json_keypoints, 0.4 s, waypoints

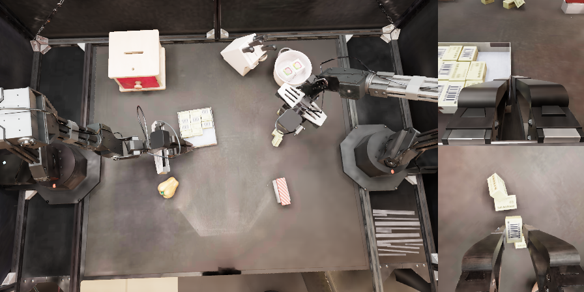R 115 -199 55, -18 27 -94, 66 74 9, 19. L 53 95 27, 10 -90 -43, -99 -11 1, 1. Camera -146 15 917, 22 -1 -98, -4 -100 0
{"right": {"points": [136.6, -231.6, 168.0, 101.8, -213.2, 52.9, 127.5, -184.2, 56.4]}, "left": {"points": [41.4, 203.2, 78.4, 42.7, 94.0, 27.5, 63.2, 96.3, 27.3]}}

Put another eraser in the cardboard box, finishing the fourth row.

{"right": {"points": [112.2, -183.3, 192.2, 91.8, -152.9, 77.3, 111.6, -138.0, 80.4]}, "left": {"points": [41.5, 203.2, 78.5, 43.0, 94.1, 27.6, 62.8, 96.3, 27.4]}}
